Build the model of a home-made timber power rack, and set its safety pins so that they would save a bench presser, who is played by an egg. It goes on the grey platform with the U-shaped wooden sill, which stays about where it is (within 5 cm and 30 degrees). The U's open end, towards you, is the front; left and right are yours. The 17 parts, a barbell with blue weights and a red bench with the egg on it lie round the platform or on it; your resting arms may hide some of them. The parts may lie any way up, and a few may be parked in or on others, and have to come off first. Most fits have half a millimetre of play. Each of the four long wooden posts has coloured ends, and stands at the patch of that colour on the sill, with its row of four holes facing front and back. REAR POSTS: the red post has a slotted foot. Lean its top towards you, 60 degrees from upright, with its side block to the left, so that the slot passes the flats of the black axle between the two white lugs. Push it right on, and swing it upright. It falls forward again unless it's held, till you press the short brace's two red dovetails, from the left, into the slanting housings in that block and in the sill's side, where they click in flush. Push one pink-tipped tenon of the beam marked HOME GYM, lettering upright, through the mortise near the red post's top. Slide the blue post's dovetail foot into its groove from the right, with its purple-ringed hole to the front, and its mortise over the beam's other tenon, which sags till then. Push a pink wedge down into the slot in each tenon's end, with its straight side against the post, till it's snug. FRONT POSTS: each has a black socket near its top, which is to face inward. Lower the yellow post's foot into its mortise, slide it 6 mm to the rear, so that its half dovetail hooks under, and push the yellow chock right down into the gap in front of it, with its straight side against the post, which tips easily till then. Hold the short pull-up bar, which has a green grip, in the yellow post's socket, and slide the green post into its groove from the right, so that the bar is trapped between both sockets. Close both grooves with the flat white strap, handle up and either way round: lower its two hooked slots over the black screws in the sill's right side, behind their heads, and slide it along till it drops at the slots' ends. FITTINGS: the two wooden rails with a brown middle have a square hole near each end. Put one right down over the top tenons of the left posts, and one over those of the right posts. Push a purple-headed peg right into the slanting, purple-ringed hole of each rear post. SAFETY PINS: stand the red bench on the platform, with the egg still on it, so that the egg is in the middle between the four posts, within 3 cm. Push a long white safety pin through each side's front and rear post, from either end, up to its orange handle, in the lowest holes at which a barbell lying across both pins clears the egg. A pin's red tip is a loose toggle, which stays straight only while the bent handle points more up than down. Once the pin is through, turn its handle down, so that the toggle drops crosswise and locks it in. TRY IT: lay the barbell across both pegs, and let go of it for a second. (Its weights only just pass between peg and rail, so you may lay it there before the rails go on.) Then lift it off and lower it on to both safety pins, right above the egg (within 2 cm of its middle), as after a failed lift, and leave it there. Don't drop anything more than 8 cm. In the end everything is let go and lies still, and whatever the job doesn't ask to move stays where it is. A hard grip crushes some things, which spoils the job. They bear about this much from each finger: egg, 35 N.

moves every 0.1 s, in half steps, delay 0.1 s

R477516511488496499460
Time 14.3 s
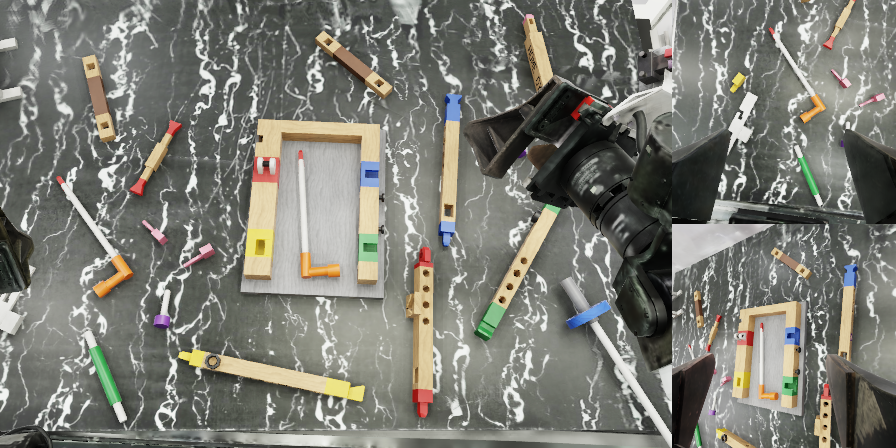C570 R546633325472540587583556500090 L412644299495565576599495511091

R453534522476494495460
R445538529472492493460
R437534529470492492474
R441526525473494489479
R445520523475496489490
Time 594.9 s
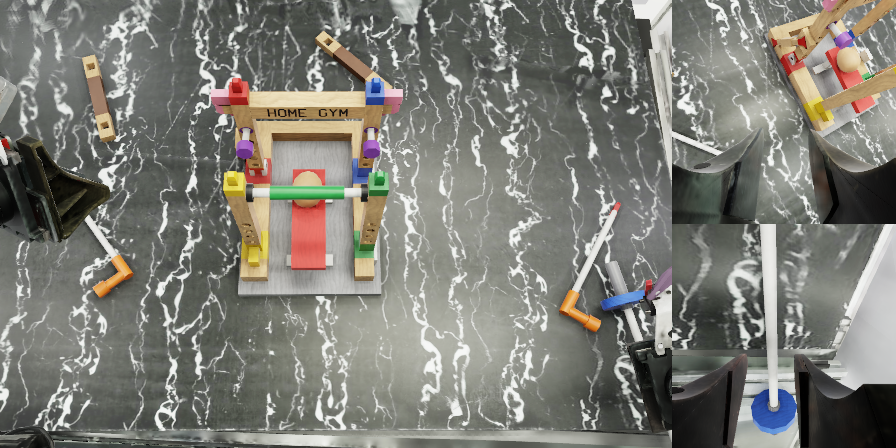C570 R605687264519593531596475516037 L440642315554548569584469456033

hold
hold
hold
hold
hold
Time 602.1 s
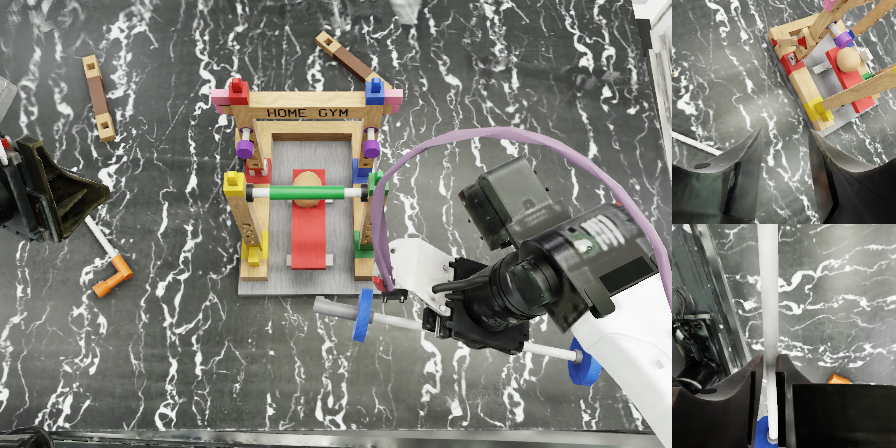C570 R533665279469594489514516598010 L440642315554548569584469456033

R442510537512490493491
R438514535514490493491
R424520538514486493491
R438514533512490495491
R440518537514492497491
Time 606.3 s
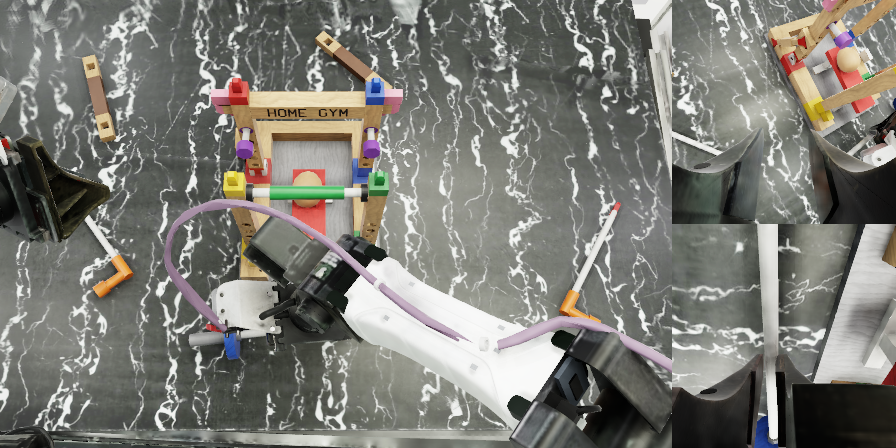C570 R498695287475597495491503600010 L440642315554548569584469456033

R496504502
hold
hold
hold
R500500500500500500514
R502500500500500500511
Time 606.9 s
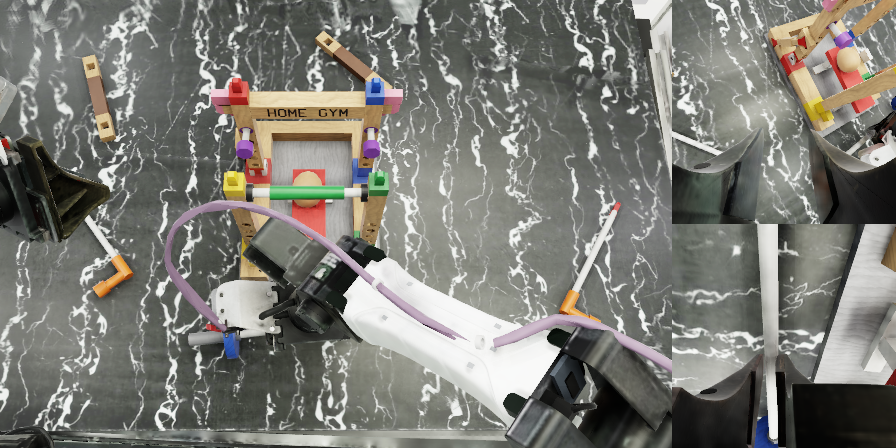C570 R498695287475597496491502600010 L440642315554548569584469456033

R502500500500500500510
hold
L517520489501508510500
L537542478501516518500
L541550474501518522500
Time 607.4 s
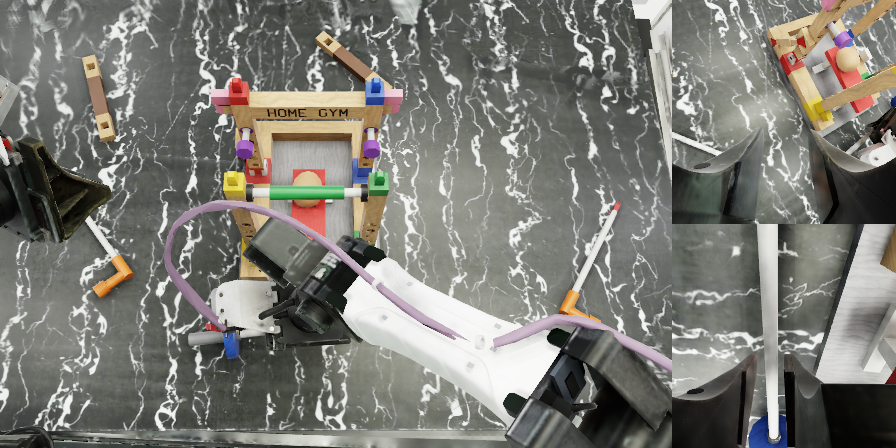C570 R498695287474597496491502600021 L443643314555549567583470453033

R506488502 L538564468504520530500
R508476504 L531564470508520534500
R508472504 L523554475510516532500
R512460501 L523556471512518533500
R512448503 L521556471516520535500
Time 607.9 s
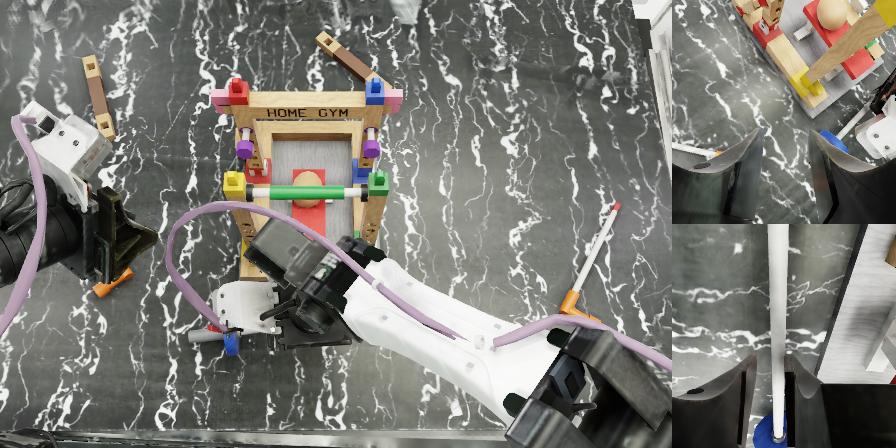C570 R499695286476597495491503600021 L452654306557558558578482440033

R508446506 L513546477514516529500
R508430508506500510500 L513550473514518531500
R510420507513500515500 L509550472516520533500
R530410508521500525500 L512558461518524537500
R552410505528500531500 L512558457520528537500
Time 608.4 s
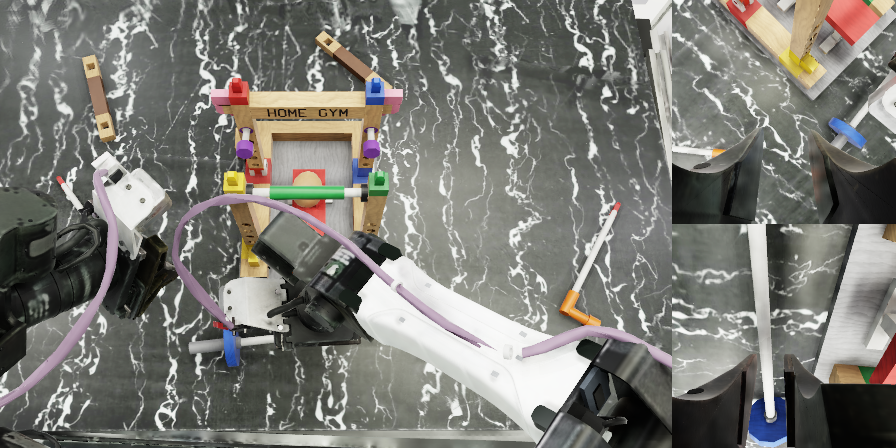C570 R501687287472596498493500600021 L457664297556565551568499427033

R556432501525498527500 L501544474518518531500
R557444509529498527500 L497538482519516529500
R553454515531496526500 L495534482519516529500
R559464515531496524500 L497536478517518527500
R565468519535494522500 L495536478517518527500
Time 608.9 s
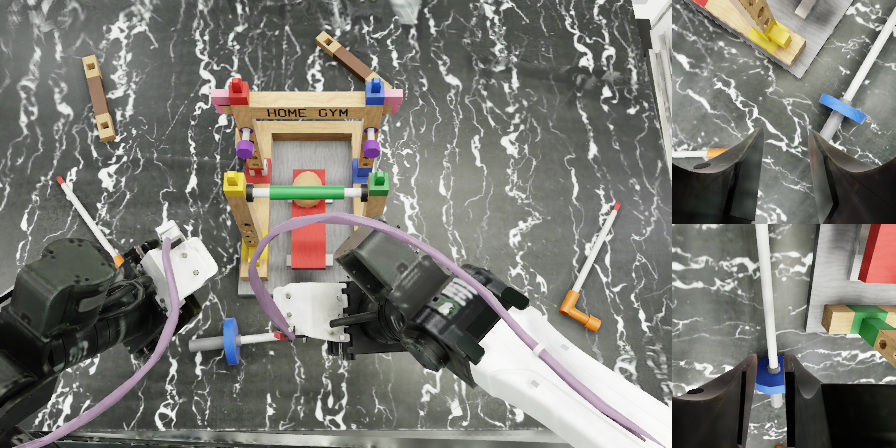C570 R517679286461591514498484599021 L460671290553570548554515417033

R563472521539492522500 L491534480519516525500
R569484519539490520500 L491536478519518527500
R545486516529490515500 L489526489517512519500
R539496516529486513500 L490522493517512519500
R537510516528482509500 L488524493517512519500
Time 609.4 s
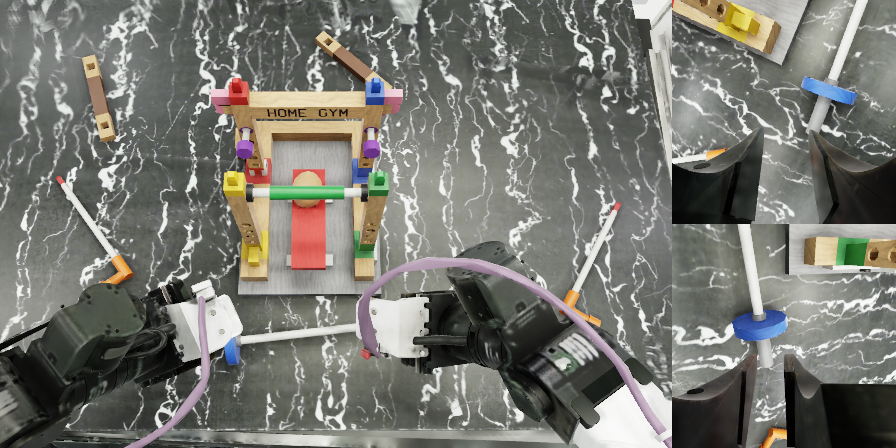C570 R531677288455584531502466594021 L460676284550573547541527413033

R551528509530482508500 L491528484517516521500
R539516510528484507500 L491524488515514519500
R515514513524478509500 L490522491517514519500
R497514514520474509500 L488522495517512519500
R495524510514474509500 L488524491517514519500
